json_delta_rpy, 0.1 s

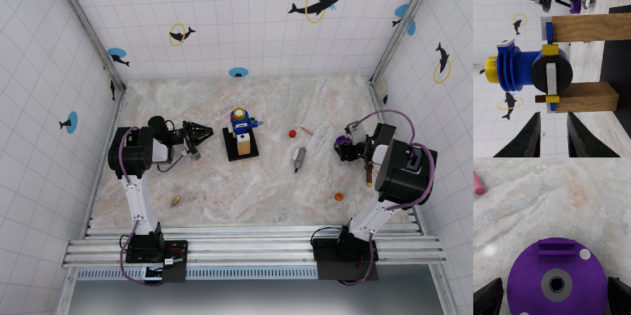R 388 -377 25, 66 26 -70, 35 -94 -2, 77. L 405 137 114, 17 -99 -1, 3 2 -100, 20. Camera -174 2 945, 49 4 -87, 0 -100 -4

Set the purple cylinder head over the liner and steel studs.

{"right": {"grip": 0.84}, "left": {"grip": 0.20}}
